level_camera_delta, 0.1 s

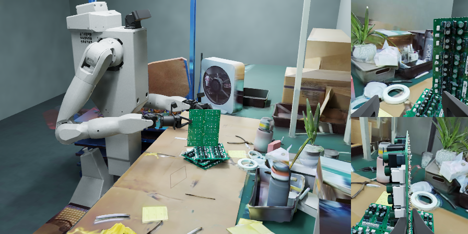R 75 650 1710, 99 7 16, 16 -10 -98, 6. L 200 674 1932, 49 -10 -87, -87 -4 -49, 61. Camera 898, 0 34 94, 100 0 0

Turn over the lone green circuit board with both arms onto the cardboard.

R516495528520490500494 L501496493498506497501
